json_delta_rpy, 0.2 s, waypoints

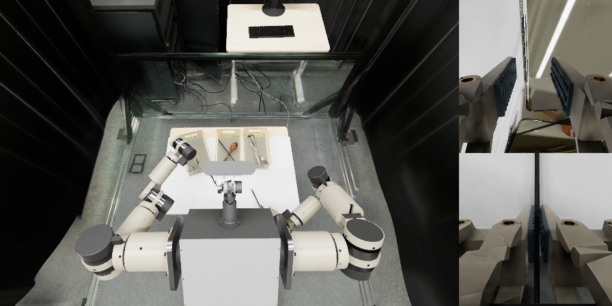R 268 -169 30, 62 25 -74, 38 -92 0, 4. L 495 184 101, 9 -19 -98, 96 29 4, 31. Camera -92 -6 1303, 48 1 -87, 0 -100 -1

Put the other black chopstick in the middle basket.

{"right": {"position": {"x": 0.0, "y": 1.9, "z": 12.9}, "rotation": {"roll": 0.0, "pitch": -0.1, "yaw": 0.2}, "grip": 0.00}, "left": {"position": {"x": 0.2, "y": 0.2, "z": 0.1}, "grip": 0.43}}
